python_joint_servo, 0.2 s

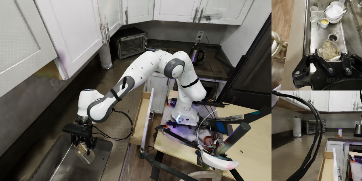R joints 39 31 10 -94 39 142 100, 475 611 308, -8 59 -81, 99 15 1, 65. Camera 97 784 1030, 27 -69 -67, -93 -37 0
arm.servo_j([0.672, 0.545, 0.170, -1.644, 0.678, 2.487, 1.753])
arm.gripper.move(0.065)

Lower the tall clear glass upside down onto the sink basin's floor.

arm.servo_j([0.652, 0.681, 0.227, -1.536, 0.753, 2.534, 1.690])
arm.gripper.move(0.024)
